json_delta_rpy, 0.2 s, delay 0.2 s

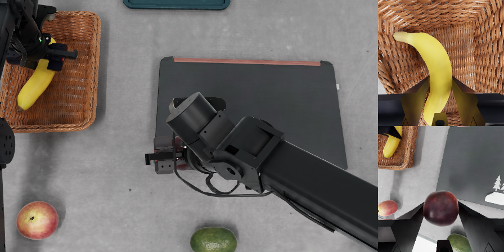R 274 -5 134, 35 33 -88, 18 -94 -28, 61. L 515 291 40, 10 -2 -100, -18 -98 0, 41. Camera -3 -4 848, 42 -2 -91, -1 -100 1

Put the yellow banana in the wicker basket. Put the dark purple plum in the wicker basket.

{"right": {"position": {"x": 3.6, "y": 10.5, "z": -0.4}, "rotation": {"roll": -0.4, "pitch": -2.0, "yaw": 4.1}, "grip": 0.54}, "left": {"position": {"x": -1.1, "y": 0.0, "z": 12.5}, "rotation": {"roll": 0.0, "pitch": -0.8, "yaw": 0.1}, "grip": 0.59}}
